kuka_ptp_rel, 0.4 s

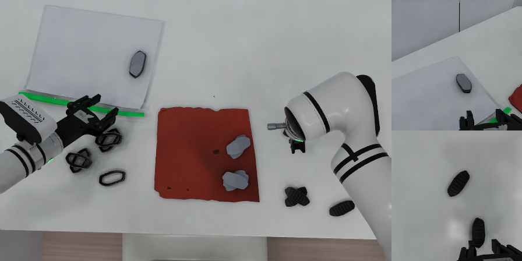R joints 46 85 -135 -63 71 69 115, 351 -275 44, 1 0 -100, -100 -10 -1, 30. L joints -48 -79 -4 -91 24 26 69, 396 120 74, 56 -39 -73, -58 -82 0, 43. Camera 282 -191 843, 9 14 -99, 3 -99 -14

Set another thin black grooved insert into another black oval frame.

R: GRIP(31.7)
L: PTP_REL {A1 15.01, A2 4.88, A3 -13.83, A4 3.66, A5 19.87, A6 -22.63, A7 3.45}
L: GRIP(43.3)
